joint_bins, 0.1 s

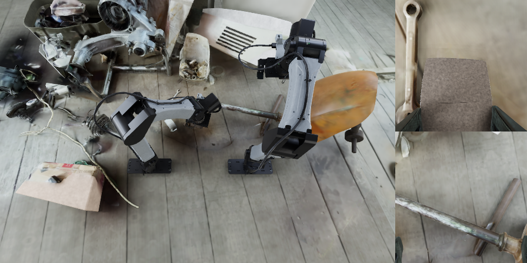R joints -12 78 99 -83 -7 -10, 284 -271 315, 48 2 -88, 0 -100 -2, 98. L joints -54 91 52 -35 -17 -36, 227 6 55, 39 -3 -92, -24 -97 -8, 58. Camera -224 5 879, 42 1 -91, 1 -100 0

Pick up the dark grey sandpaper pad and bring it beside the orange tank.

128 128 128 128 128 128 255 126 132 125 135 127 126 138
